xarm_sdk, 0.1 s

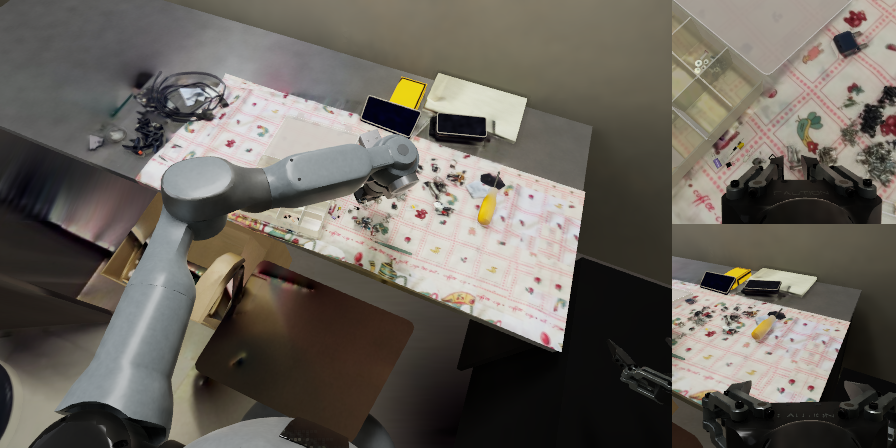R 418 -446 234, 75 31 -58, 38 -93 -1, 101. L 632 97 27, 20 20 -96, 69 -72 0, 21. Camera 137 -9 879, 42 16 -89, 35 -94 0
right.set_servo_cartesian([418.3, -445.9, 233.7, -178.9, -54.7, 21.3])
right.set_gripper_position(850)
left.set_servo_cartesian([632.0, 97.0, 27.1, -179.9, -16.3, 43.9])
left.set_gripper_position(174)

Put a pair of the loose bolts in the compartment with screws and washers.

left.set_servo_cartesian([636.3, 102.2, 15.0, -179.9, -15.2, 44.6])
left.set_gripper_position(175)
